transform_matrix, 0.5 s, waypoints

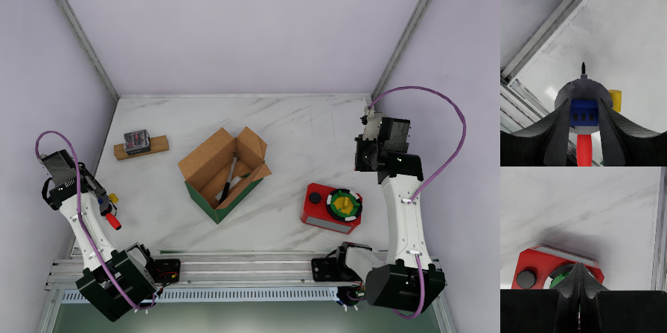R 271 -335 233, 69 0 -72, 1 -100 0, 0. L 189 462 169, 44 44 -78, 71 -71 0, 30. Camera -184 -6 960, 51 -1 -86, -1 -100 0
right matrix: 0.725 0.007 0.689 0.271 0.007 -1.000 0.004 -0.335 0.689 0.002 -0.725 0.233; gripper: 0.000
left matrix: 0.557 0.706 0.437 0.189 0.553 -0.708 0.440 0.462 0.620 -0.004 -0.785 0.169; gripper: 0.030

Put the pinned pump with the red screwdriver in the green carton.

right matrix: 0.724 0.008 0.689 0.270 0.006 -1.000 0.004 -0.335 0.689 0.001 -0.724 0.233
left matrix: 0.694 0.436 0.573 0.296 0.336 -0.900 0.278 0.350 0.637 -0.001 -0.771 0.302; gripper: 0.000
